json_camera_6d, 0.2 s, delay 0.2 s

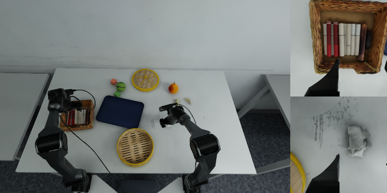R 154 170 1062, -5 42 91, 96 -24 17, 84. L -430 83 1000, -3 42 91, 99 -12 9, 80. Camera 1045, 2 -54 -84
{"right": {"position": [0.154, 0.170, 1.062], "rotation": [-0.291, -0.875, 0.388, 0.955, -0.243, 0.170], "gripper": 0.084}, "left": {"position": [-0.430, 0.083, 1.000], "rotation": [-0.146, -0.901, 0.410, 0.989, -0.119, 0.091], "gripper": 0.080}}

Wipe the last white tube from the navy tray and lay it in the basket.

{"right": {"position": [0.155, 0.155, 1.033], "rotation": [-0.292, -0.878, 0.379, 0.955, -0.243, 0.172], "gripper": 0.085}, "left": {"position": [-0.430, 0.083, 1.000], "rotation": [-0.146, -0.901, 0.410, 0.989, -0.119, 0.091], "gripper": 0.080}}
